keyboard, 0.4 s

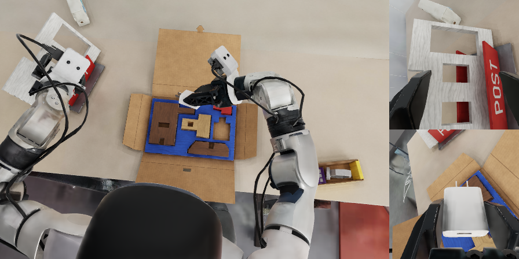R -5 577 254, -87 49 6, 39 61 69, 40. L -295 564 326, -14 52 84, 69 66 -30, 66. Camera 684, 0 96 29, 100 0 0

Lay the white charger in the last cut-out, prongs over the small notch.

R> x10 L> a34 r6 s26 k3 q7 j9
